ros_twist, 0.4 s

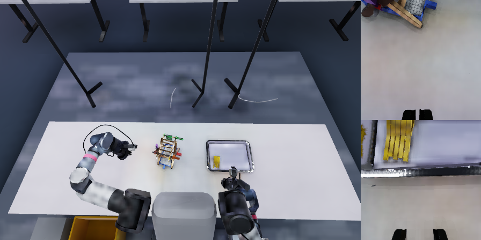R 229 -298 66, 52 17 -83, 2 -98 -19, 21. L 357 366 217, 1 -42 -91, -100 -1 0, 0. Camera -103 4 1400, 53 2 -85, 2 -100 -1

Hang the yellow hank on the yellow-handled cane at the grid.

right_twist: {linear: {x: -0.136, y: -0.155, z: 0.025}, angular: {x: -0.31, y: 0.06, z: -0.28}}
right_gripper: {position: 0.021}
left_twist: {linear: {x: 0.000, y: 0.000, z: 0.000}, angular: {x: 0.00, y: 0.00, z: 0.00}}
left_gripper: {position: 0.000}
